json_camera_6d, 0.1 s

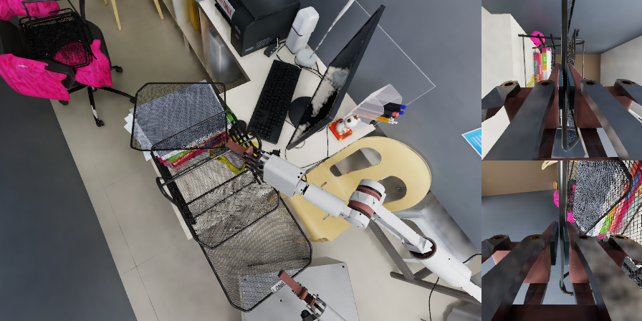R -21 -34 527, -80 -47 38, 7 54 84, 6. L 123 325 565, -76 -64 10, 10 -27 -96, 4. Base. Head 20 38. Camera 796, 9 -30 -95
{"right": {"position": [-0.021, -0.034, 0.527], "rotation": [0.600, -0.695, 0.396, 0.074, 0.542, 0.837], "gripper": 0.006}, "left": {"position": [0.123, 0.325, 0.565], "rotation": [-0.644, 0.715, -0.272, 0.104, -0.271, -0.957], "gripper": 0.004}, "base": [0.000, 0.000, 0.000], "head": [0.350, 0.663]}

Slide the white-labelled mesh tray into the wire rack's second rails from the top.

{"right": {"position": [-0.021, -0.034, 0.527], "rotation": [0.600, -0.694, 0.396, 0.074, 0.542, 0.837], "gripper": 0.000}, "left": {"position": [0.118, 0.315, 0.567], "rotation": [-0.646, 0.714, -0.270, 0.103, -0.270, -0.957], "gripper": 0.000}, "base": [0.000, 0.000, 0.000], "head": [0.348, 0.661]}
